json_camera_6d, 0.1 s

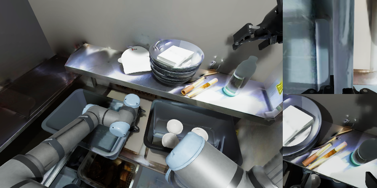R 362 -160 494, 0 24 97, 100 1 0, 87. L -90 229 892, -15 64 75, 91 39 -15, 10. Camera 974, 2 -69 -72
{"right": {"position": [0.362, -0.160, 0.494], "rotation": [0.008, -0.971, 0.239, 1.000, 0.009, 0.002], "gripper": 0.087}, "left": {"position": [-0.090, 0.229, 0.892], "rotation": [0.385, -0.658, 0.647, 0.910, 0.388, -0.146], "gripper": 0.010}}

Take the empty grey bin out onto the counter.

{"right": {"position": [0.362, -0.160, 0.494], "rotation": [0.008, -0.971, 0.239, 1.000, 0.009, 0.002], "gripper": 0.087}, "left": {"position": [-0.085, 0.228, 0.892], "rotation": [0.385, -0.662, 0.643, 0.910, 0.389, -0.144], "gripper": 0.000}}
